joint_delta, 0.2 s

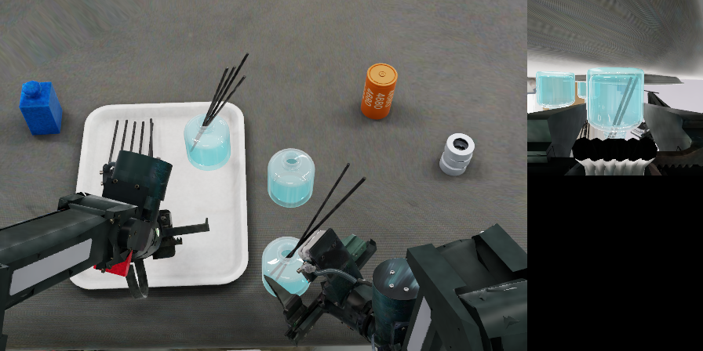R joints 15 132 40 78 -31 -11, 406 -38 48, 63 73 -26, -76 65 -2, 68. L joints -20 116 69 -16 -9 -22, 438 147 52, 44 0 -90, -12 99 -6, 2. Camera -3 -9 879, 55 1 -83, 1 -100 0

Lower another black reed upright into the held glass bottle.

R500502498489506501487 L515457656253597316498
